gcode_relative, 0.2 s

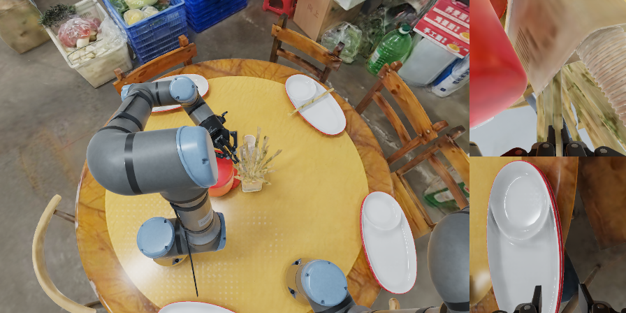R 235 -642 138, -10 48 -87, 20 -85 -49, 40. L 315 84 183, -54 -75 -37, 61 -66 44, 8. Camera -51 -5 1074, 39 10 -92, 24 -97 0

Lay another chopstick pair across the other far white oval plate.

T1 G91 G1 X0.0 Y0.0 Z0.0 A0.0 B0.0 C0.0 S39.6
T2 G91 G1 X-7.3 Y15.0 Z31.3 A0.0 B0.0 C0.0 S0.3
